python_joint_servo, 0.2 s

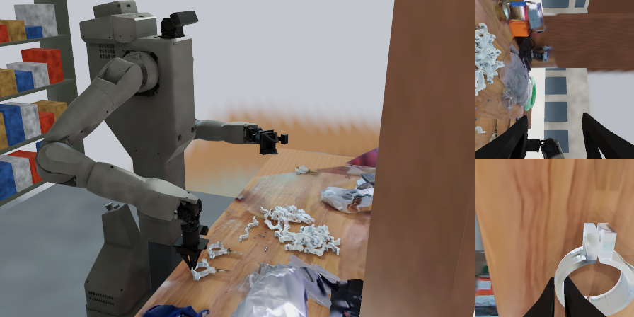R joints 16 -64 12 103 28 -15 68, 376 -461 21, 1 1 -100, 100 5 1, 8. L joints -18 27 -3 -118 118 32 -7, 484 141 257, 68 -73 0, -1 0 100, 49. Camera 971 -1650 883, -32 88 -34, 94 34 0
right.servo_j([0.284, -1.114, 0.217, 1.796, 0.485, -0.256, 1.181])
right.gripper.move(0.008)
left.servo_j([-0.313, 0.464, -0.053, -2.066, 2.054, 0.560, -0.124])
left.gripper.move(0.049)

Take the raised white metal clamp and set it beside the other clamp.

right.servo_j([0.277, -1.112, 0.231, 1.788, 0.493, -0.260, 1.184])
right.gripper.move(0.022)
left.gripper.move(0.050)
